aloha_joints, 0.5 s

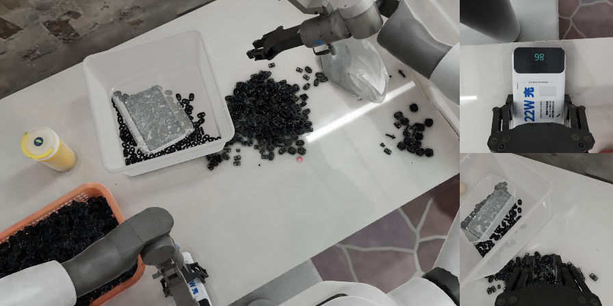R joints 80 60 -92 -77 83 36 26, 564 -264 189, 47 55 -69, 54 -80 -26, 28. L joints -88 31 129 -108 3 -21 -58, 188 120 23, -37 2 -93, 7 100 0, 64. Camera 163 24 1016, 25 -14 -96, -49 -87 0
[-1.539, 0.540, 2.247, -1.890, 0.049, -0.359, -1.019, 0.88, 1.397, 1.046, -1.604, -1.337, 1.445, 0.620, 0.448, 0.38]

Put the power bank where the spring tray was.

[-1.596, 0.565, 2.230, -1.940, -0.003, -0.359, -1.058, 0.32, 1.397, 1.046, -1.604, -1.337, 1.445, 0.620, 0.448, 0.38]
